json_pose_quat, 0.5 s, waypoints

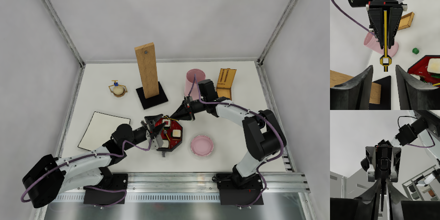R 234 -11 215, -18 96 -22, -57 -28 -77, 6. L 218 39 213, 47 -88 -4, -60 -29 -75, 36. Camera -160 2 970, 49 3 -87, 0 -100 -3
{"right": {"position": [0.234, -0.011, 0.215], "rotation": [0.569, -0.759, 0.187, 0.255], "gripper": 0.006}, "left": {"position": [0.218, 0.039, 0.213], "rotation": [0.081, 0.413, -0.589, 0.690], "gripper": 0.036}}

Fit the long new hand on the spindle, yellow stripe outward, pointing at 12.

{"right": {"rotation": [0.568, -0.759, 0.187, 0.255], "gripper": 0.000}, "left": {"position": [0.228, 0.024, 0.208], "rotation": [0.079, 0.422, -0.596, 0.679]}}
